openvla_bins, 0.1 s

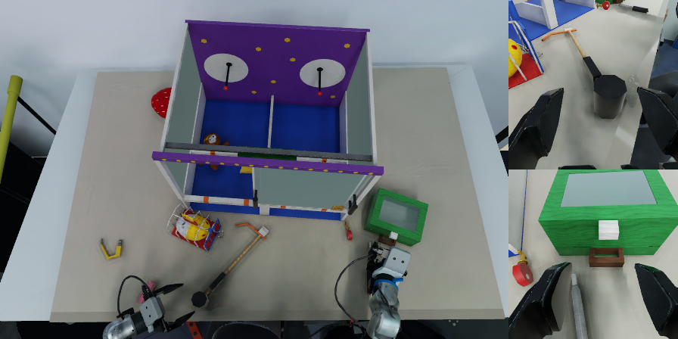R 354 214 980, 31 -55 78, 93 33 -14, 61. L -174 328 923, 84 -30 46, 48 80 -36, 70. Camera 1044, -1 -39 -92

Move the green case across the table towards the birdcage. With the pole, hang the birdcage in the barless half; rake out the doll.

128 128 128 128 128 128 191 128 130 129 127 128 129 216
